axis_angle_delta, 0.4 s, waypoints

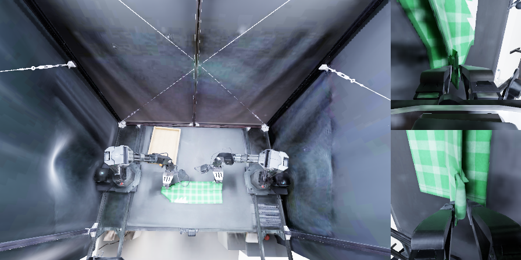R -23 -163 71, -50 1 -87, 87 0 -50, 11. L -64 170 52, -63 2 -78, -78 1 63, 9. Camera -213 11 1245, 44 -2 -90, 2 -100 3

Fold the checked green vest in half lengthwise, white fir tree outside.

right position: 0.6 -0.2 -1.3; rotation: -0.05 0.98 -0.17 3.3; gripper: 2.8
left position: 0.9 0.0 -0.9; rotation: 0.16 0.97 0.19 4.4; gripper: 2.8
